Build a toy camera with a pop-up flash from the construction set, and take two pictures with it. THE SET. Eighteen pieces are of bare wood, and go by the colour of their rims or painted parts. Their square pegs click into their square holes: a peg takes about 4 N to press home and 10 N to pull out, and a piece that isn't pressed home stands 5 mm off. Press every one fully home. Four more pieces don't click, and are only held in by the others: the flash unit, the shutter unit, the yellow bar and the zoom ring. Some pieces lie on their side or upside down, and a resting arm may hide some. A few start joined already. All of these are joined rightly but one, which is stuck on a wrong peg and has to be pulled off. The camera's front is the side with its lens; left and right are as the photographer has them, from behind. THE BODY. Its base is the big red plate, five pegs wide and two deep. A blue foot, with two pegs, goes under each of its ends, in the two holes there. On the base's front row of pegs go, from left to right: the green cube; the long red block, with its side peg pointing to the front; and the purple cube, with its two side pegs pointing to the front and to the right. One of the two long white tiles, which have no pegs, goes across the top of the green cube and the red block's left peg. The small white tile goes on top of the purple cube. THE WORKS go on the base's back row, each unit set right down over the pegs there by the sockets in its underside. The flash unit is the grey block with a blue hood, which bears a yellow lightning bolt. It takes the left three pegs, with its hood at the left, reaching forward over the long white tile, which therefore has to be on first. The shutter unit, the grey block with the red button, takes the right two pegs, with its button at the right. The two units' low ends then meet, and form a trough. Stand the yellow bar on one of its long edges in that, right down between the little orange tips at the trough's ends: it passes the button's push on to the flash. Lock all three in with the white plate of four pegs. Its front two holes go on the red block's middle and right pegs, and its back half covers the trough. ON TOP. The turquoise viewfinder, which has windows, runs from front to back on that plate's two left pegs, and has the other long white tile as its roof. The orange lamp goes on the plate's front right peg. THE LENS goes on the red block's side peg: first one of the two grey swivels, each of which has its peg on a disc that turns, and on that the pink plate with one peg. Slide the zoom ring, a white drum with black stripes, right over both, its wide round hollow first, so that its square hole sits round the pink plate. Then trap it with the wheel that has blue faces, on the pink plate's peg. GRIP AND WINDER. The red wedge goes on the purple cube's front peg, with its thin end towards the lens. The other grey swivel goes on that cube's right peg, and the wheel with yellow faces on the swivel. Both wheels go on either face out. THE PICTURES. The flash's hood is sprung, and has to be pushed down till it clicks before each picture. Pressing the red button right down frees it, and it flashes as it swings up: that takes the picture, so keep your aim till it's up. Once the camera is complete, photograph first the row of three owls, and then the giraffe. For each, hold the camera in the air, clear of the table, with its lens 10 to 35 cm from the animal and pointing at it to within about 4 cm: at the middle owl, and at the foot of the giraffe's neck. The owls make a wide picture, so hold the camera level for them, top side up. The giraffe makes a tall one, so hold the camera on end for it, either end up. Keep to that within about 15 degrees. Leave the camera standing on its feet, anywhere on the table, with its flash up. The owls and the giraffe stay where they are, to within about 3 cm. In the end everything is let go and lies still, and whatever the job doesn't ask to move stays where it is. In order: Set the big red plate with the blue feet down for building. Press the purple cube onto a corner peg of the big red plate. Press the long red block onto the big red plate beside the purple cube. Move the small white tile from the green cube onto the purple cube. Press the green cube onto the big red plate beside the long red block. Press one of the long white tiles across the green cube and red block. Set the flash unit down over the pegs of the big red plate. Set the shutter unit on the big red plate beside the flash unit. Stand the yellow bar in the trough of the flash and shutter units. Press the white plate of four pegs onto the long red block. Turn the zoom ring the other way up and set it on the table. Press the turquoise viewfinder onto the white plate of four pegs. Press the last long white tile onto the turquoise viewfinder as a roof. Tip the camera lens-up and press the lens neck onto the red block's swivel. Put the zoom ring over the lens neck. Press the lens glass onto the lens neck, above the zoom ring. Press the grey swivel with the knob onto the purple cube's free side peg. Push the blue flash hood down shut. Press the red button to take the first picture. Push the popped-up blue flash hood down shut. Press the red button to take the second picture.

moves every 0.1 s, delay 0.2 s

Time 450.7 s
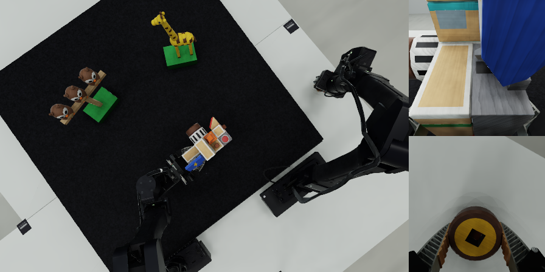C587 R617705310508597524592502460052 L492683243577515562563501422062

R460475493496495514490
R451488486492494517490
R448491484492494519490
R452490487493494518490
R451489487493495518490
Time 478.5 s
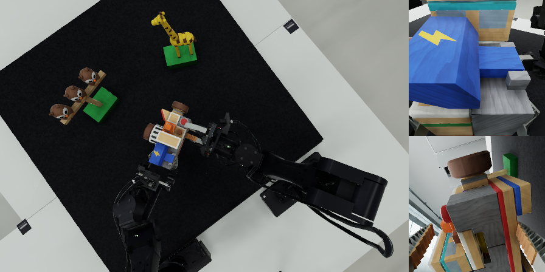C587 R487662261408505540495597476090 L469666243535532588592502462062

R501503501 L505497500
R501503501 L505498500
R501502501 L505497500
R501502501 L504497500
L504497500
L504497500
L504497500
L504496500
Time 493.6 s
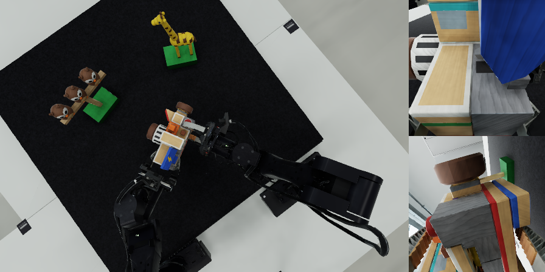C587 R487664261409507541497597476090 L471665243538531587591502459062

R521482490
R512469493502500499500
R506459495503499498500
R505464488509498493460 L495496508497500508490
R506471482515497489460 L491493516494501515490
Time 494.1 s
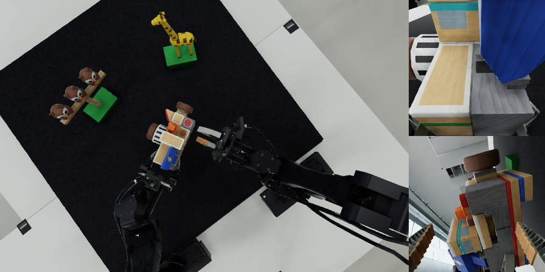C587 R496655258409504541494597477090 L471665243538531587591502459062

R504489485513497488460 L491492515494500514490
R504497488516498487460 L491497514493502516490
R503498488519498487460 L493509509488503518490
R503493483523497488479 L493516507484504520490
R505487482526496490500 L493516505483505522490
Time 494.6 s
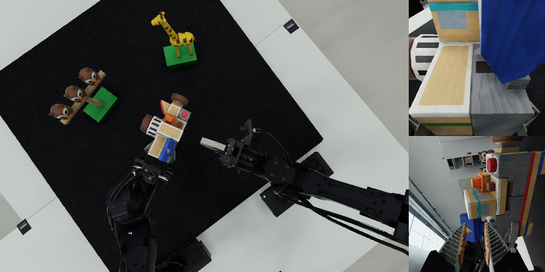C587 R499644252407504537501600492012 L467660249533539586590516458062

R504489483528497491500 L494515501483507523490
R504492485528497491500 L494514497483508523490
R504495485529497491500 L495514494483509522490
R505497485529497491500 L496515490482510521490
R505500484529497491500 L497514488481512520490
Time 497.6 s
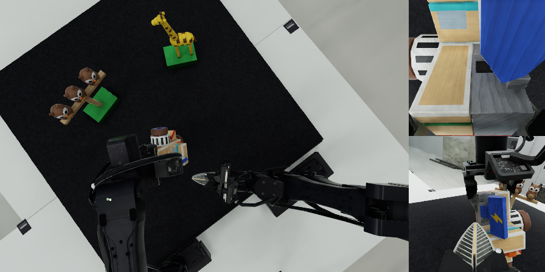C587 R492652231400501509508478597000 L460659241501597522508522403062

R492485504502498508500
R492488504502498507500
R492492505501499505500
R492494505501499504500
R493493505501499504500
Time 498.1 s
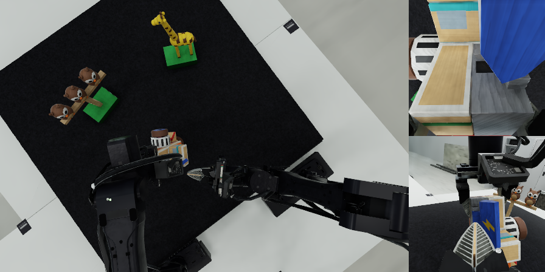C587 R489653233400497507508477597000 L460659241501598521509521403062

R492494506501499504500
R493494505501500504500
R494493502501500504500
R496491501501500504500
R496491501501500504500
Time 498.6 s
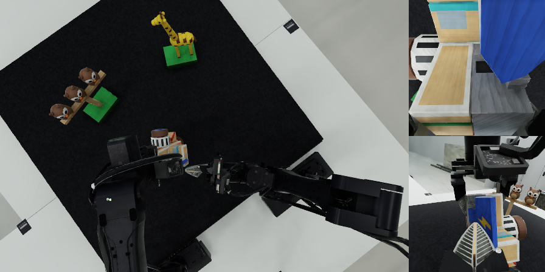C587 R488654235400497507508477597000 L460659241501598521509521403062

R496492501501500503500
R496493501
R497494501
R498496500
hold
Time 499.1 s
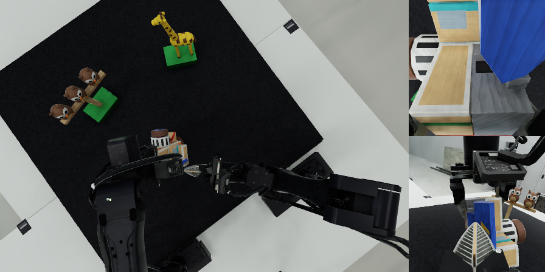C587 R487652235400494507508476597000 L460659241501598521509521403062

hold
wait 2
R495503507
R489506513500500501500
R487504519
R488500519
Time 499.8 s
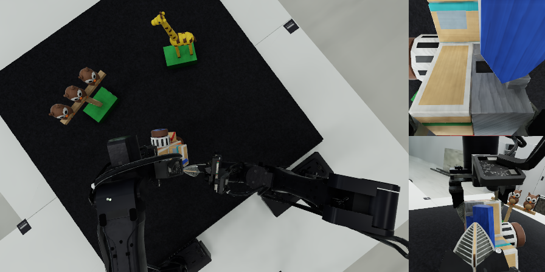C587 R486652237400493507509476597000 L460659241501598521509521403062

R488496519
R486496518 L501501497
R484499514 L502501497
R484500510 L502501497
R485502506 L501501497
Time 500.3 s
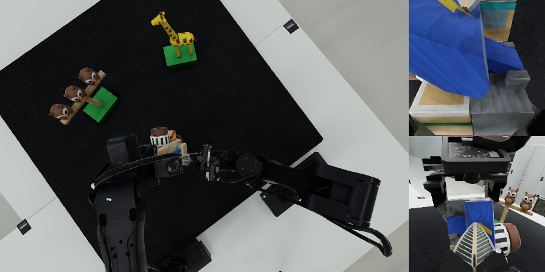C587 R480654244400493507508475597000 L460659242501597523509523403062

R486503503 L501501498
R491502501 L501500499
R495502502 L504500499
R505499503 L507500500
R511498503 L507500500
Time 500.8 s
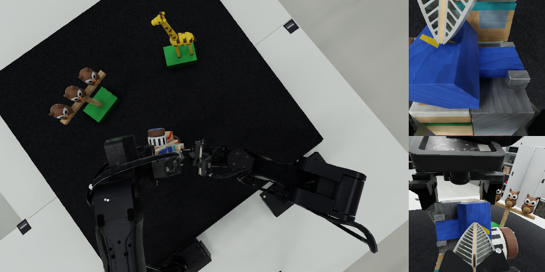C587 R475654246401491505507475596000 L458659241499598522510522403062

R516496503 L506500500
R514496501 L505500501
R514497501
R512501500 L495499503
R514503499498500497500 L493499503501499503490
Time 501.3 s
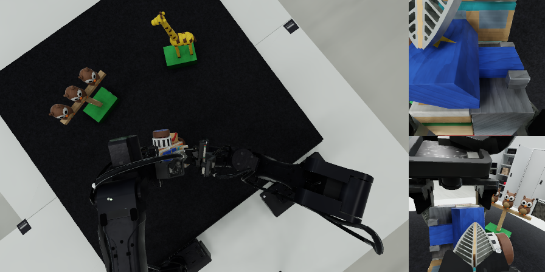C587 R478652247401490506509474596000 L461659240503598520509520402062

R514502499498500498500 L493499503501499503490
R514501499 L493499503501499503490
R513502499 L493499503501499503490
R511501499 L494499503501499503490
R509502498 L495499503
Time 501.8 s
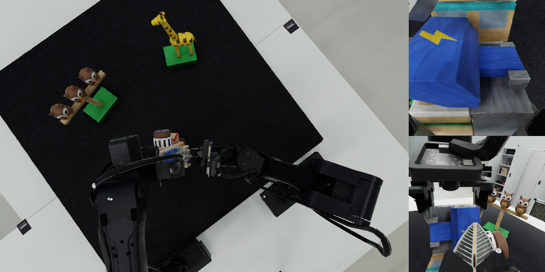C587 R481651247401490507509474596000 L461659240503598520509520402062

R507504498498500497500 L497499502
R506505499498500497500 L498499501
R505505499498500497500
R505505499498500498500
R504504499
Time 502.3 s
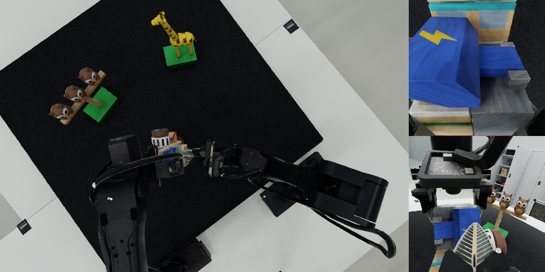C587 R483650247401490507509474596000 L460659241501598521509521403062

R502503500
hold
hold
hold
hold
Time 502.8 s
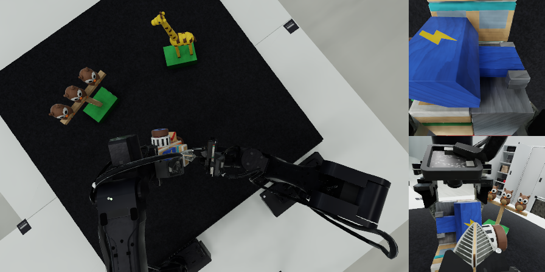C587 R484652247401492507509475597000 L460659241501598521509521403062

R500502505497501493500
R500504510494502486500
R498505513492503480500
R493509513490503477500
R493518510489503473500
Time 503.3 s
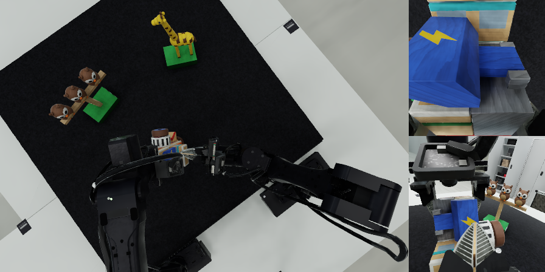C587 R485650248400498508509478597000 L460659241501598521509521403062

R497526508487503470500
R505525504488504469500
R510519503488505470500
R518514500489505470500 L499500499498504505490
R523512498490504470500 L498500497495507511490
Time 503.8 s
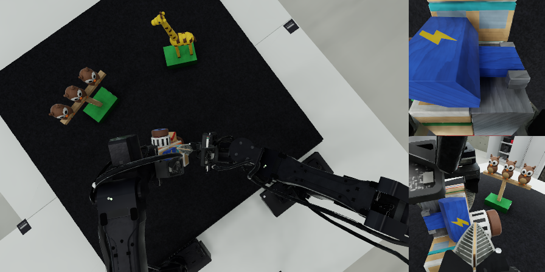C587 R483650251404526510506487599000 L460659241501598521509521403062

R531510494490504470500 L496502496492510516490
R537508491491504469500 L496504494490512518490
R544505488491503470500 L494508493488512519490
R549502486492503471500 L491508491487511519490
R541504488494502477500 L490506491489508516490
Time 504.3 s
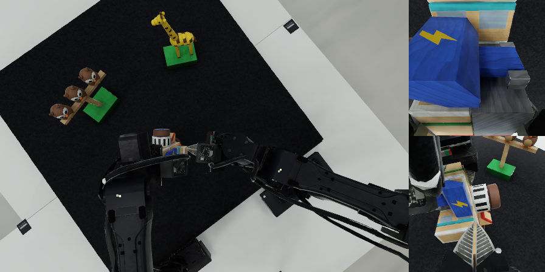C587 R492649250417555510509496600000 L461659242490598518497518402062

R542503487494502478500 L491503492492505511490
R543501486494502478500 L492502492494502507490
R543496486495501480500 L493502493495501506490
R530493505497501489500 L494502494495500505490
R517494523498501497500 L495502494495500504490
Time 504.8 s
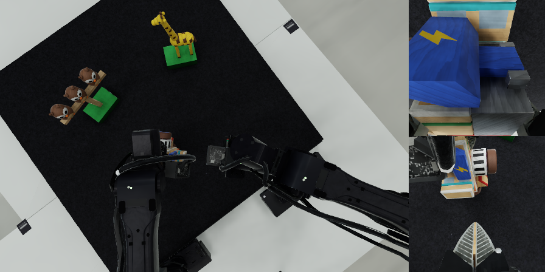C587 R506647246434575507512501599000 L460660241480597513487511401062

R506496531499501502500 L496502495496500503490
R488505524500498507500 L498502495497500502490
R473513516501496510500 L499502496
R463522514501496513500 L500501498
R469518512501497511500
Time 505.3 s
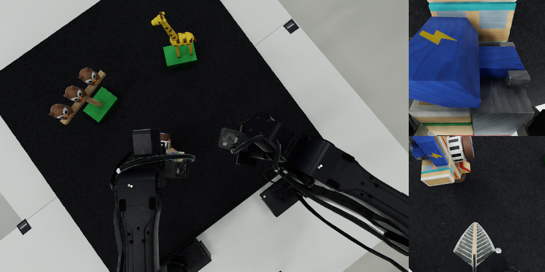C587 R513647255437577509519504598000 L459660240477597510486507401062

R468517511502498514500
R466517510503499517500
R464526508502500518500
R469518507501500514500
R470514503501500517500
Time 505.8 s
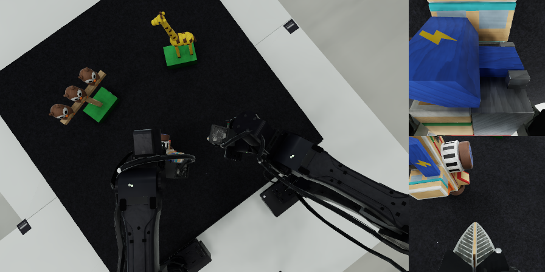C587 R504660258429570508517507598000 L459660240477597510486507401062

R471513497502499521500
R473524490501498522500
R479525482499498524500
R481514477500498528500
R484500479501498528500
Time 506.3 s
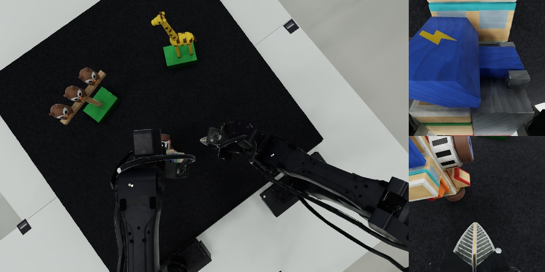C587 R499676256420559507518512598000 L459660240477597510486507401062

R480489475501497530500
R476482471501497531500
R478481472500497528500
R473481481501499523500
R468477493502501519500
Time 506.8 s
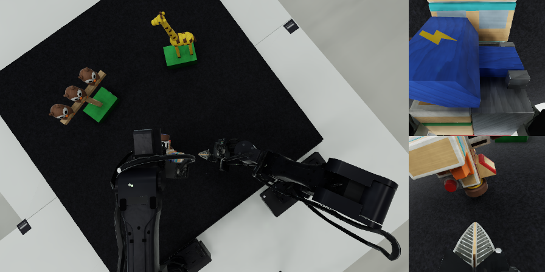C587 R497688243409541501510521597000 L459660240477597510486506401062

R467481496503502515500
R470486498503502512500
R479492499502502508500
R484497500502502505500
R486498500502502504500
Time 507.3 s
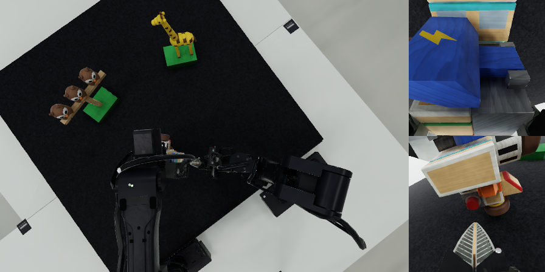C587 R488686238404527499505523597000 L459660240477597510486506401062

R485500498502501504500
R486502498501501503500
R487502498
R487501498
R488501498
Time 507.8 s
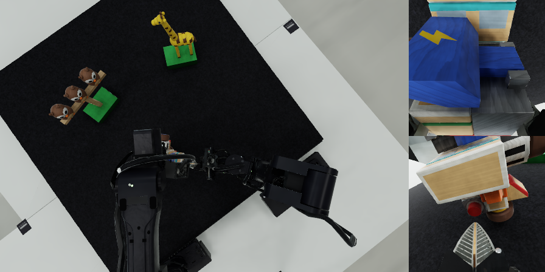C587 R484686237403524500506522597000 L459660240477597510486506401062

R491502499
R493501500
R494500500
R494500499
R494500499
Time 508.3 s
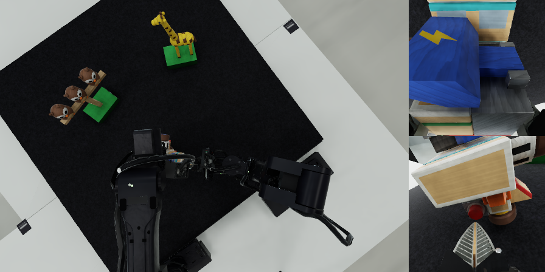C587 R482687237403524501506523597000 L459660240477597510486506401062

R495500499
R496500500
R498499500
hold
hold
hold
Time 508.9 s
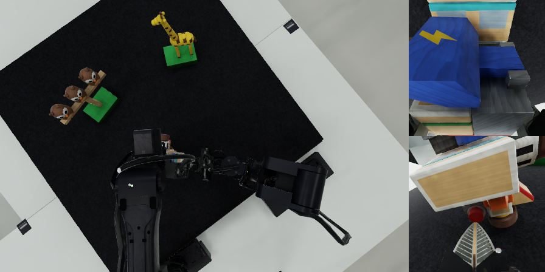C587 R481687237403522501506522597000 L459660240477597510486506401062

hold
hold
R500501500493503501500
R500502500486507501500
R500503500480510502500
R500501501477512503500
